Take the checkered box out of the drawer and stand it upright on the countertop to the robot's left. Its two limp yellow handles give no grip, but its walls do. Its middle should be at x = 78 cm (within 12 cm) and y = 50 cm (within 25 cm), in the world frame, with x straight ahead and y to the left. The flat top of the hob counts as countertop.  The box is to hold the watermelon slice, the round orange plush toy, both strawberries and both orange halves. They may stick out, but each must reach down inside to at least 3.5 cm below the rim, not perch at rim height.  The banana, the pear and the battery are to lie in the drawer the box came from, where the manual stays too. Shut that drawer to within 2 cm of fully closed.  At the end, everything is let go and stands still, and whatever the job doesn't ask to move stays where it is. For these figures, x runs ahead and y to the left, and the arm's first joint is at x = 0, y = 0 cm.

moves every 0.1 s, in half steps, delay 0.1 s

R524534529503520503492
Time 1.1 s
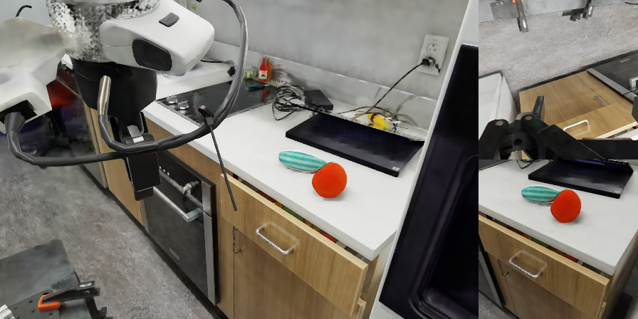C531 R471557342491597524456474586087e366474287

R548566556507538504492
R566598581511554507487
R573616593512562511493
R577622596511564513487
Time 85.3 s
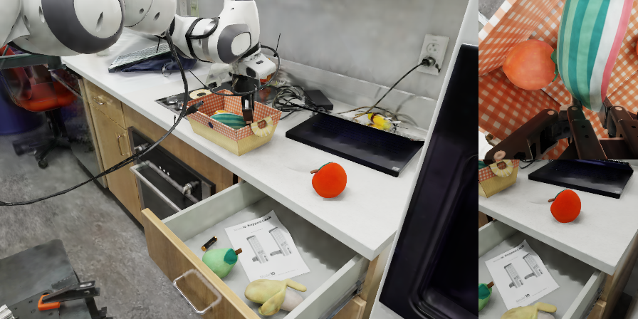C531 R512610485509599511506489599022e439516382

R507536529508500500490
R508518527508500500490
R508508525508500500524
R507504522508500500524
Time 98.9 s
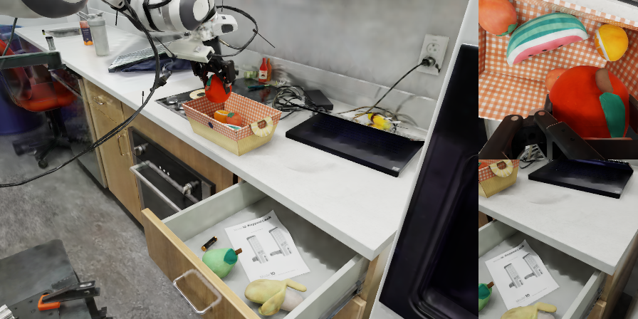C531 R487586501515597521417501556071e429502379

R497498495
R499498496
R499500496
R499500496
R499498496
R497498497
R499526498
R500552498
R502574500500498500490
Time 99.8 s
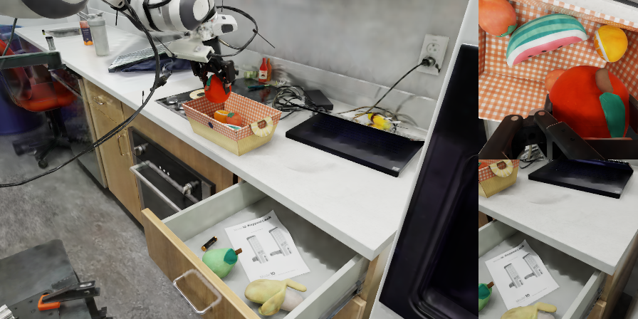C531 R487589500514597520417501556071e429503380

R505586505
R507588512
R509586515
R509570515506498500490
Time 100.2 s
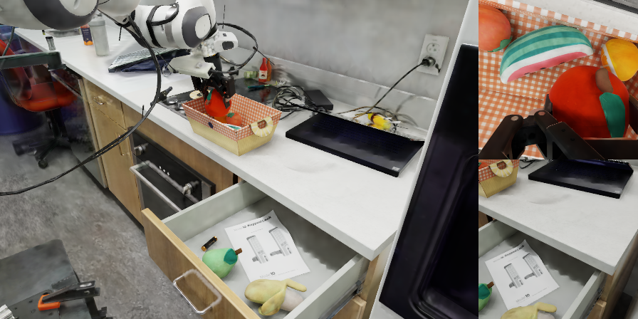C531 R487600500514597519417501556071e430507382

R509556515506498500490
R509534515507498498490
R506518516507500498490
R502508515504500499518
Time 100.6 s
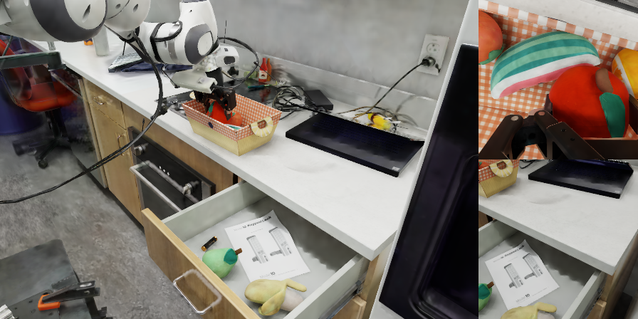C531 R488607500514597519417501555071e431510383

R503506513504500499518
R503504513504500499518
R503504513504500499510
R503504513
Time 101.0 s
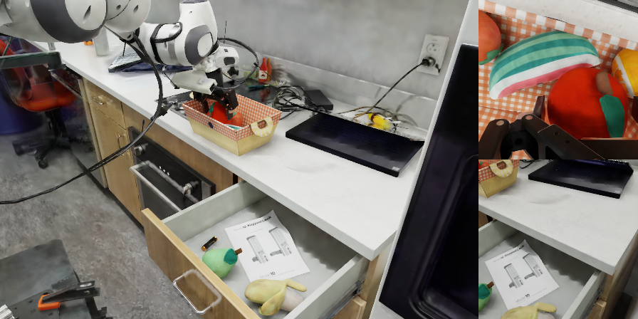C531 R488607501514597520417501555088e431511383

R503504511
R502504507
R501502504
hold
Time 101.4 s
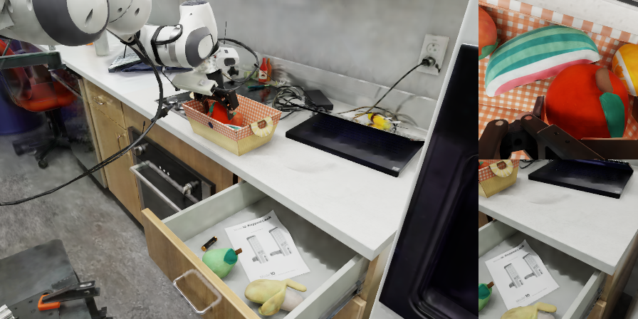C531 R488608502514597521417501555088e431511384

hold
hold
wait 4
R497456495
R494414490
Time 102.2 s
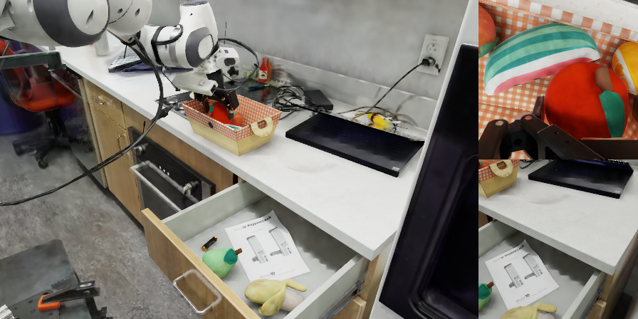C531 R489607503515597522417500555088e431510383

R490380468
R480360441495502503500
R469400380490506506488
R459448329487508509488
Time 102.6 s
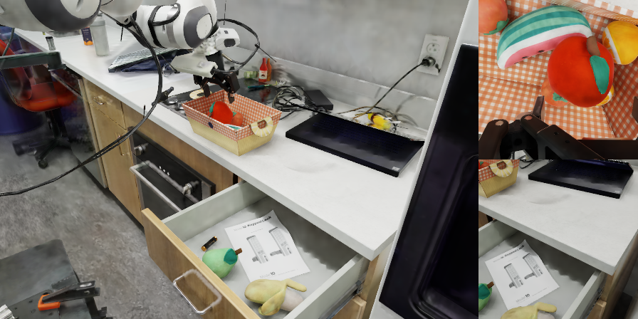C531 R488589499515596523417500556081e429500377

R452494285485510511482
R450516266487512511491
R446524259489512510483
R442522258489512510491
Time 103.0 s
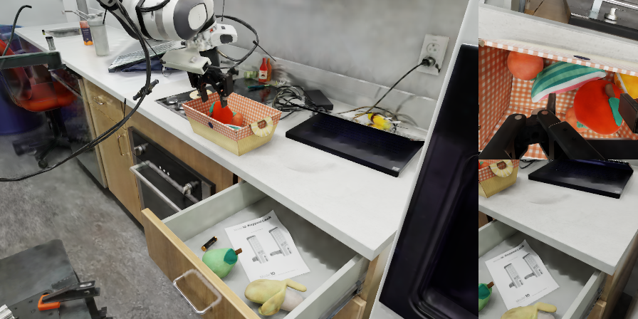C531 R486591476512598517420500560065e426485366

R440518260492512508484
R439514263492512508491
R440512268494512509483
R441512272494512509490
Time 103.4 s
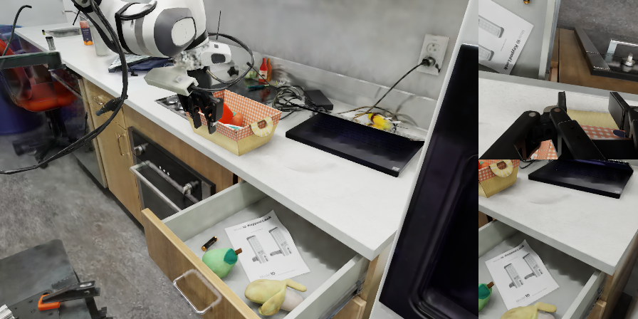C531 R480596442509599509424500566042e421472349

R442512277496510507484
R443512279496510507491
R444512283496510507484
R444512285496510507491
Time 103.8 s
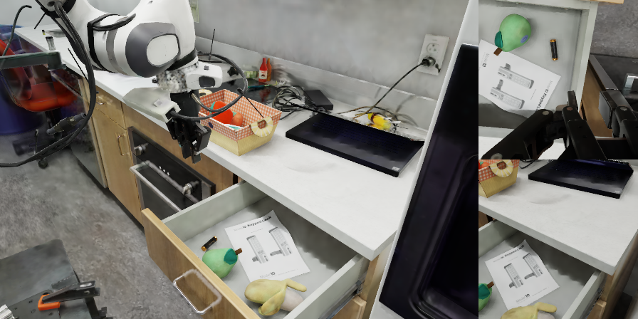C531 R475599416505600505428500570026e415466335

R446514290497508505485
R448518293497508503491
R455538307497506503486
R462556319498506501493
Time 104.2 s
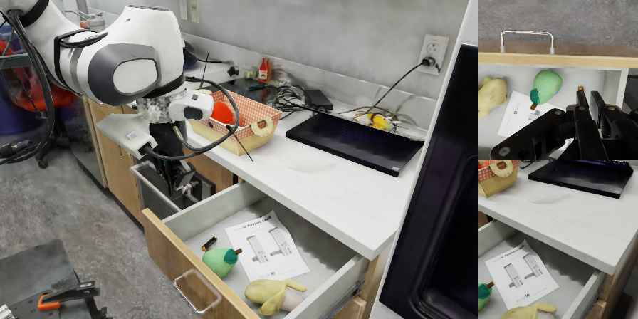C531 R470604387501600501433500574008e411462322

R474590353498504501492
R483614380
R496638418
R506656444
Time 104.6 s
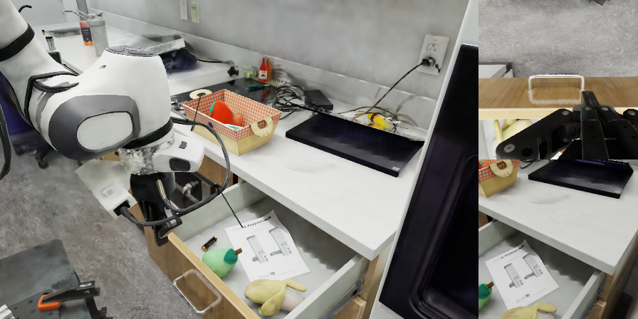C531 R467618368500600502435499576000e414464323

R515668458
R521676466494498500500
R518660480493498502500
R513642491
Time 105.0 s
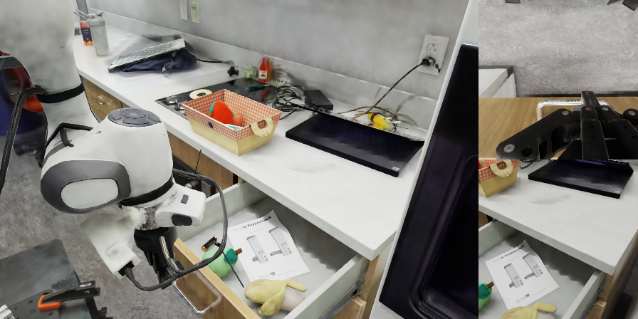C531 R469639362501600500435501576000e431472340

R508596500
R505554503
R505522505
R505502505
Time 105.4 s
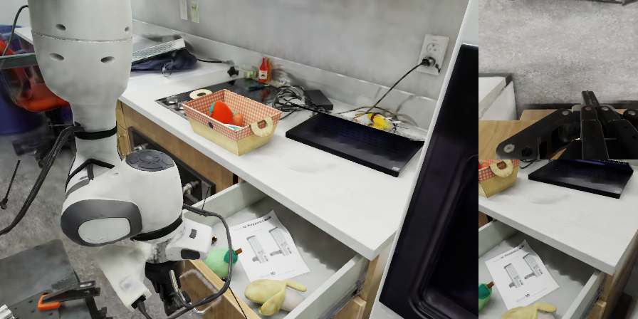C531 R470652362499600499435500576000e446483347

R503494503
R502494500
R500494498
R500494498
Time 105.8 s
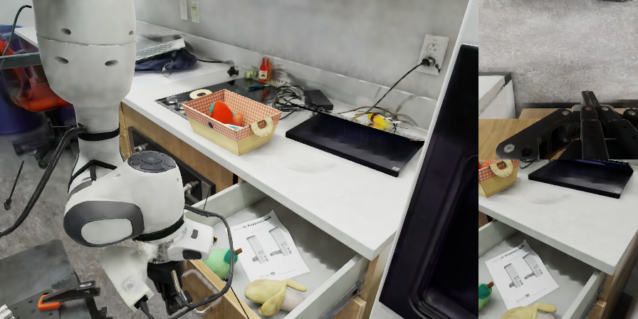C531 R470652362500600499435500576000e447484348

R499494498
R499494498
R498496500
R496496499
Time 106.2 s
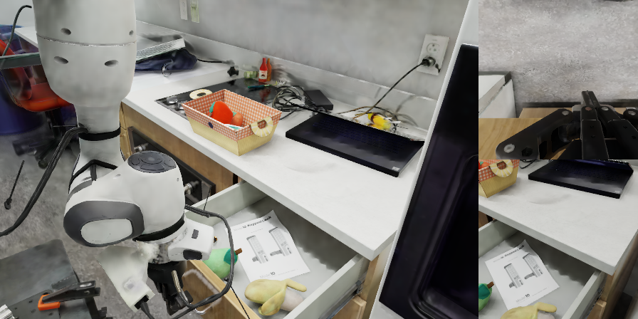C531 R471652362500600500435500576000e447483347

R497496497
R497498497
R497498497
R497498497
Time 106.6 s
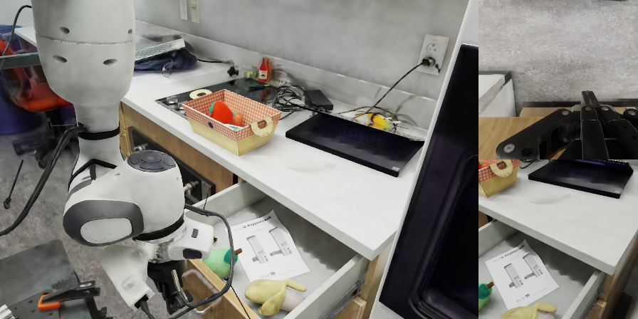C531 R470651362500600500435500576000e446483347

hold
hold
hold
hold
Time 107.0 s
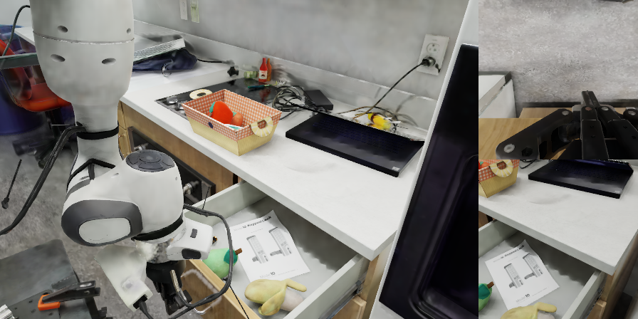C531 R470651362500600500434500576000e446483347

hold
R514502512
R527502523
R551502544502500499500
R568504559503500497500
R584506575505500495500
R605506591507500489500
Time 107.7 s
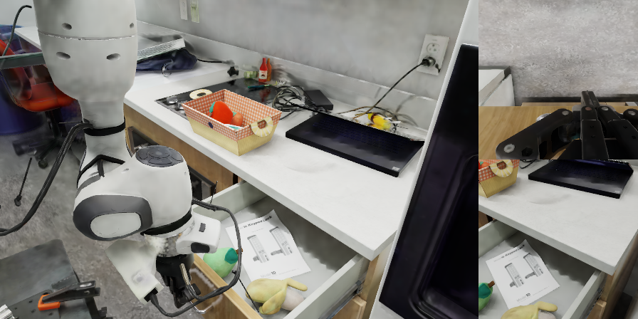C531 R477650368501600501434500575000e446484348

R621508607510500486500
R632510614512500485500
R635512617512502485500
R634514615512502485500
